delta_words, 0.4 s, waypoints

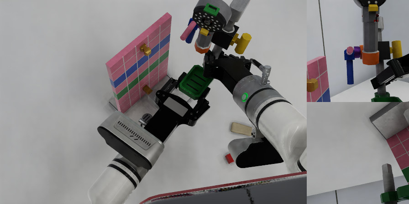R 117 622 332, -26 58 77, -96 -21 -16, 16. L 73 636 272, 57 17 80, 81 0 -58, 46. Camera 831, 0 93 36, 100 0 0

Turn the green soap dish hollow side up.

R right 1 tipaway 0 close 16 L down 1 tipaway 0 open 13
